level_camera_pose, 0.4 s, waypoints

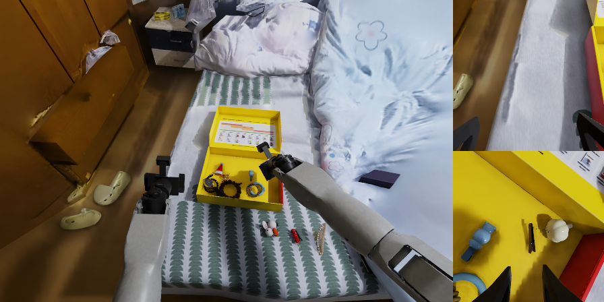R 164 799 517, -13 84 53, 87 -15 46, 28. L -226 720 430, -7 61 79, 99 11 1, 89. Base. Camera 876, -1 80 60, 100 1 0
R541700379487584553587485546028 L443680358493561579599511501089 B500500500

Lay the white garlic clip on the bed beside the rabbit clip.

R542709379487584553588484546028
